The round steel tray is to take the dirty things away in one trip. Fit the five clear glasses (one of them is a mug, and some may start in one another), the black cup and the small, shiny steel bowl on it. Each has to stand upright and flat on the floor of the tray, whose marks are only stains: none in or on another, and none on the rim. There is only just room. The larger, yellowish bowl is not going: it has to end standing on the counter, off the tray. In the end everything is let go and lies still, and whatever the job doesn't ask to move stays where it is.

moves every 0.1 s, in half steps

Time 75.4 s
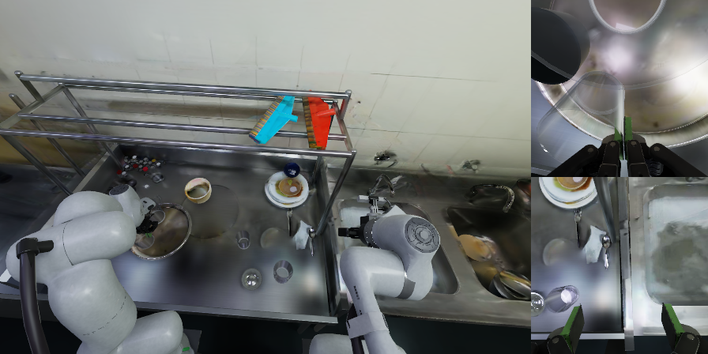C548 R577675343502588548600501494088e555632194 L352757382497600496597503523010e393615304

L500498500500500500513
hold
hold
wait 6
L504450494
L507400487
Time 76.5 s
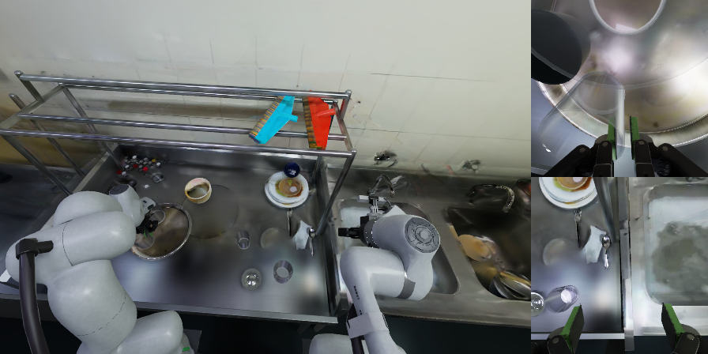C548 R577675343502588548600501494088e555632194 L352756382497600496597503523018e393615304

L535398488500500500512
L563412488500500502512
L587444486502500502511
L575478485
L579494482
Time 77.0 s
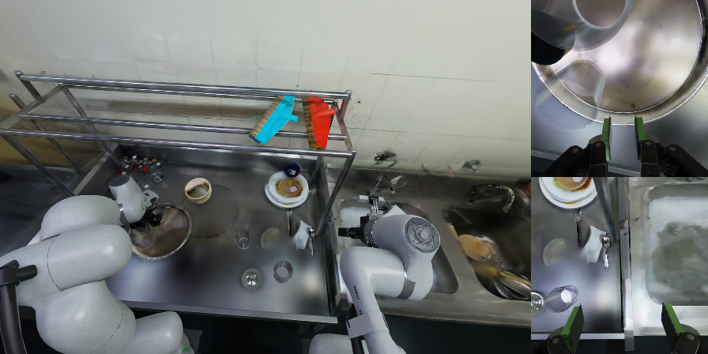C548 R577675343502588548600501494088e555632194 L362741382499600499597501522029e398609292

L579500484
L588498490500498506500
L568496491
L570494493502500506500
L572496493504500506500
